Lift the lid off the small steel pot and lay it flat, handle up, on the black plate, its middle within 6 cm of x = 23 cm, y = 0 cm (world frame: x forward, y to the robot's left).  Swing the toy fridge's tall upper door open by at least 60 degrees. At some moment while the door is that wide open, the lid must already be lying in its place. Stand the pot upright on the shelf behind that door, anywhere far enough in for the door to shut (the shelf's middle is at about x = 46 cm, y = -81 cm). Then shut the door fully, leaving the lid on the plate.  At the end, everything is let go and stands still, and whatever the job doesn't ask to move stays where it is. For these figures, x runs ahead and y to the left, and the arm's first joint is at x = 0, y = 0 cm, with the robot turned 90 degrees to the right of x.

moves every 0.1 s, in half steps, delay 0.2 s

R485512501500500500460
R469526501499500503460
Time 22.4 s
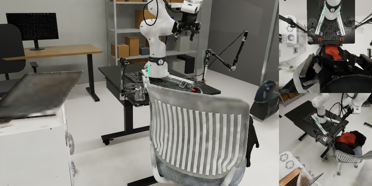C521 R557548559490596527593499538088e528453650

R446542502499500503460
R427556499498500501470
R424556498498500501480
R419558498497500499490
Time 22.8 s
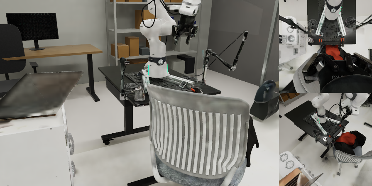C521 R555551559489595528593499537064e528453650

R420558500
R422558499
R420560500
R420562500
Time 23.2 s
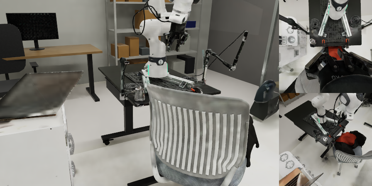C521 R543560560490595529593499536044e527453650

R420562500
R419562498
R419564498
R421562497
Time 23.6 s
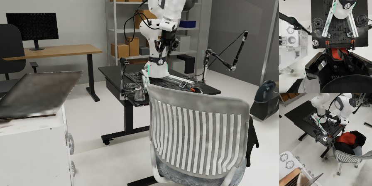C521 R532569560490595528593499536044e526453649

R419562498499498503500
R417564497
R418562496
R423560496
